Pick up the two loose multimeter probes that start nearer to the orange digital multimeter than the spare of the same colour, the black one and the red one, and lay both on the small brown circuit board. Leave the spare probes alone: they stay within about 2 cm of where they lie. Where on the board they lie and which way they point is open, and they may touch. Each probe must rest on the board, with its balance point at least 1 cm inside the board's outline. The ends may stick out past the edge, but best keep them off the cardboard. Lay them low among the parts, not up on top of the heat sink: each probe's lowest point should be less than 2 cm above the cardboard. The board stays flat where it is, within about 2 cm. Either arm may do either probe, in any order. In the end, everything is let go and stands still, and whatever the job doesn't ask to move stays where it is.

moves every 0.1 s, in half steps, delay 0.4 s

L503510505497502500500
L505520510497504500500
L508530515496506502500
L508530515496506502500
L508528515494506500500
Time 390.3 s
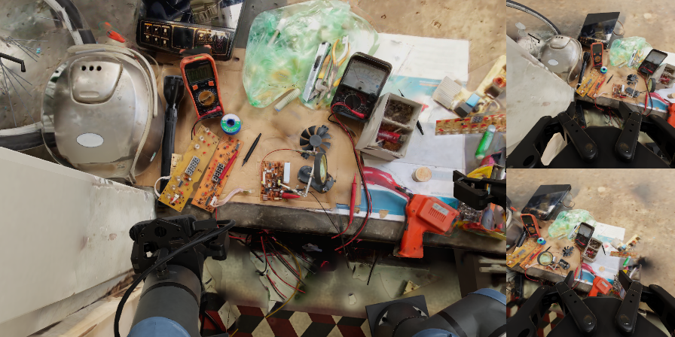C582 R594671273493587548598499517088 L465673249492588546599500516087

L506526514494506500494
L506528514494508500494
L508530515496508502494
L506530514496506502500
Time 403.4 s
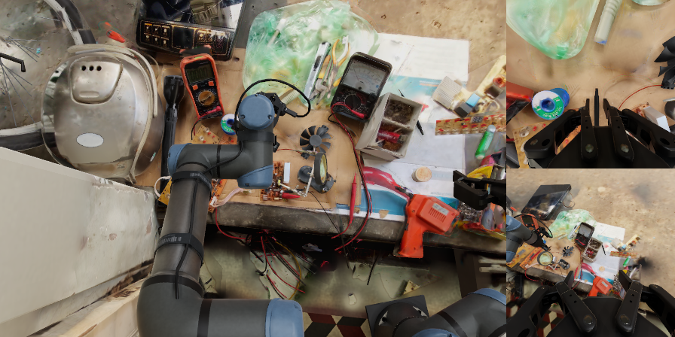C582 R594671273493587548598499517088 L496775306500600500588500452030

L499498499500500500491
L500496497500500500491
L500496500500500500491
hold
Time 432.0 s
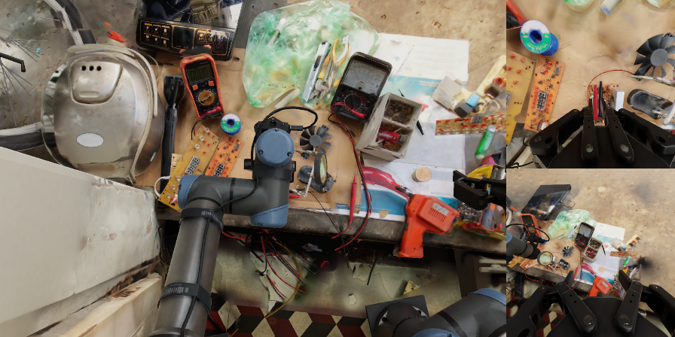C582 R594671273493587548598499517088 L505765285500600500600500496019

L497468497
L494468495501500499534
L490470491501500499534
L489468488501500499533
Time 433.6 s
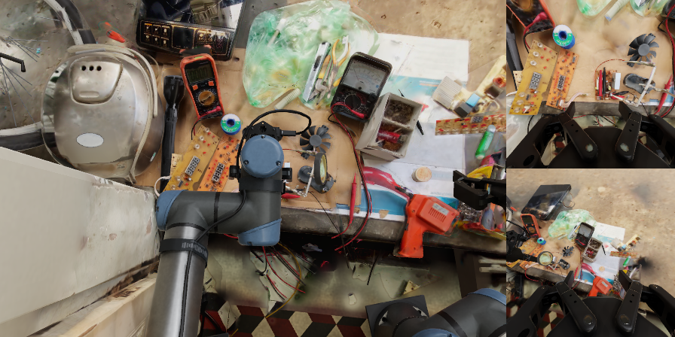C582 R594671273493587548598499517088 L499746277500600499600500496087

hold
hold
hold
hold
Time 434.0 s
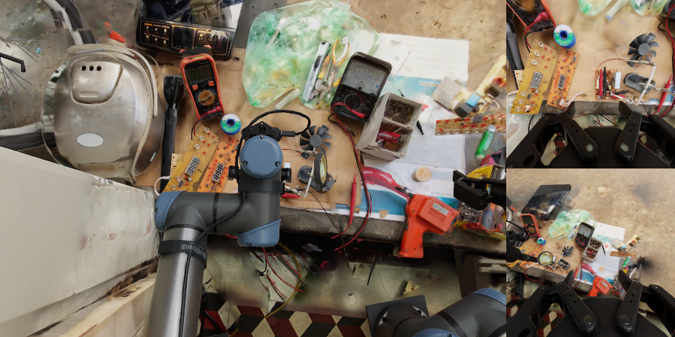C582 R594671273493587548598499517088 L499745277500600499600500496087

hold
hold
hold
hold
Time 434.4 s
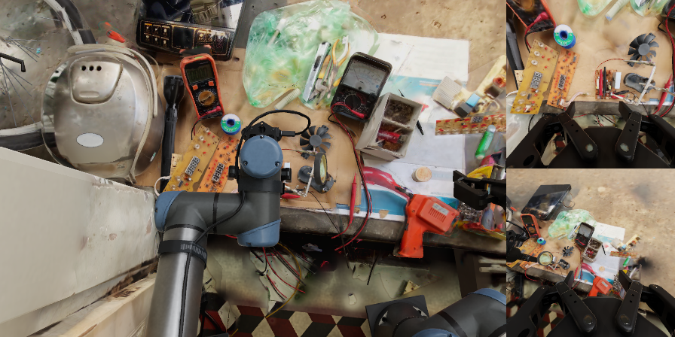C582 R594671273493587548598499517088 L499745277500600499600500496087

hold
hold
hold
hold
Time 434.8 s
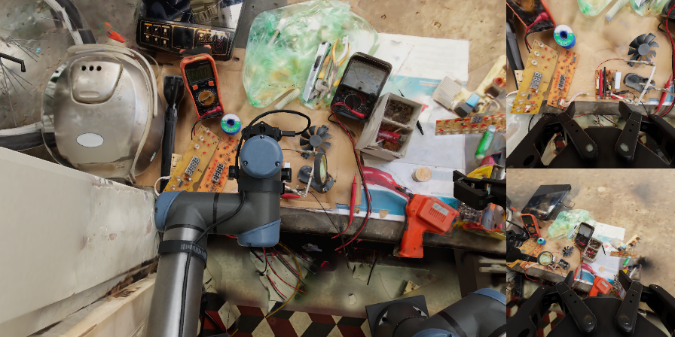C582 R594671273493587548598499517088 L499745277500600499600500496087

done
